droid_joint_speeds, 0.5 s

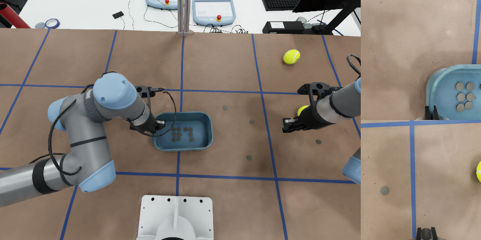R joints 42 -92 113 -73 118 59, 384 -428 86, 0 0 -100, -2 -100 0, 18. L joints -26 -123 -100 -97 -109 -78, 372 99 68, 1 -11 -99, 7 -99 11, 7. Camera 199 -14 647, 36 1 -93, 3 -100 0

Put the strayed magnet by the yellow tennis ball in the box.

[-0.09, 0.34, 0.21, -0.52, -0.05, 0.06, 1.00, 0.00, 0.00, 0.00, 0.00, 0.00, 0.00, 1.00]
